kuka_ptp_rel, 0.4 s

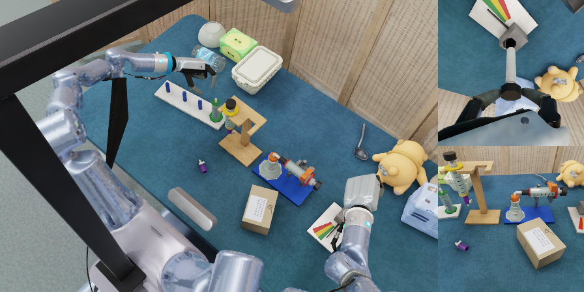R joints 31 -60 25 -102 -62 36 -64, 464 -305 177, 33 -34 -88, 77 64 4, 29, tips 3 73 131, 5 125 138, -7 87 84, -25 86 81, -44 91 80. L joints -29 -90 -66 -36 13 -42 68, 488 295 129, -14 -73 -67, 98 -17 -1, 32, tips -1 66 136, 1 122 144, 11 83 87, 29 84 82, 48 90 80. Camera -112 -302 1196, 38 34 -86, 67 -74 0

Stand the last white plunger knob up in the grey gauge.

R: PTP_REL {A1 1.91, A2 -1.13, A3 -2.21, A4 1.43, A5 1.12, A6 0.44, A7 -1.48}
R: GRIP(0.0)
L: PTP_REL {A1 -0.03, A2 -0.95, A3 -0.35, A4 -1.60, A5 0.52, A6 3.12, A7 2.34}
L: GRIP(39.7)
